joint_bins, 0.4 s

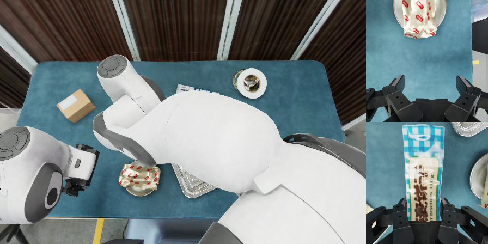R joints 26 27 13 -109 -9 136 98, 498 143 116, 2 0 -100, -99 15 -2, 43. L joints -1 -28 10 -171 8 143 55, 305 292 141, 0 0 -100, -99 14 0, 85. Camera 195 -28 834, 38 2 -92, 2 -100 -2

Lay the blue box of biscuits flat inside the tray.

128 128 128 129 129 126 127 129 128 128 128 128 128 128 128 254
